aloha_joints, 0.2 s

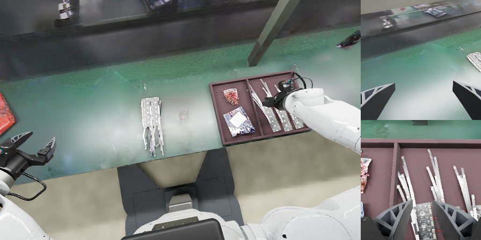R joints -4 -9 -39 -90 98 22 -8, 392 -459 72, 43 1 -91, 1 -100 0, 31. L joints 104 -73 -140 -113 15 37 -81, 359 412 235, 74 -30 -60, -39 -92 -1, 90. Camera 145 -25 958, 25 -4 -97, -18 -98 0
[1.824, -1.266, -2.439, -1.979, 0.269, 0.639, -1.420, 1.00, -0.073, -0.158, -0.684, -1.567, 1.707, 0.377, -0.133, 0.35]

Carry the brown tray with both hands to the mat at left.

[1.824, -1.266, -2.439, -1.979, 0.269, 0.639, -1.420, 1.00, -0.079, -0.132, -0.696, -1.477, 1.651, 0.344, -0.025, 0.35]
